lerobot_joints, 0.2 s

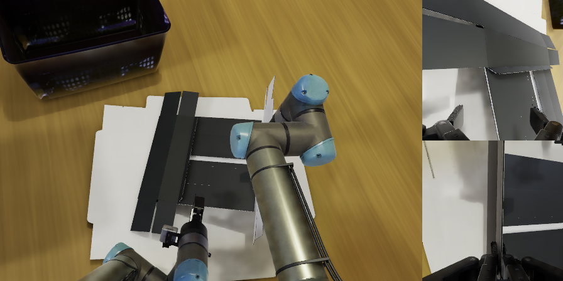R joints -89 -98 -97 -75 91 15, 540 -354 238, 1 3 -100, 22 97 3, 4. L joints -129 -110 -137 20 108 72, 393 -146 106, 71 -17 -68, 67 -15 73, 85. Camera 136 -5 1114, 43 -18 -88, -8 -98 16
{"right_j1.pos": -88.6, "right_j2.pos": -97.8, "right_j3.pos": -97.3, "right_j4.pos": -74.8, "right_j5.pos": 91.4, "right_j6.pos": 14.8, "right_grip.pos": 4, "left_j1.pos": -129.2, "left_j2.pos": -109.9, "left_j3.pos": -136.9, "left_j4.pos": 20.0, "left_j5.pos": 108.4, "left_j6.pos": 72.0, "left_grip.pos": 97}

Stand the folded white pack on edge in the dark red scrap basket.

{"right_j1.pos": -88.6, "right_j2.pos": -97.7, "right_j3.pos": -96.9, "right_j4.pos": -75.1, "right_j5.pos": 91.3, "right_j6.pos": 14.8, "right_grip.pos": 0, "left_j1.pos": -129.2, "left_j2.pos": -110.5, "left_j3.pos": -137.1, "left_j4.pos": 21.2, "left_j5.pos": 108.6, "left_j6.pos": 72.1, "left_grip.pos": 97}
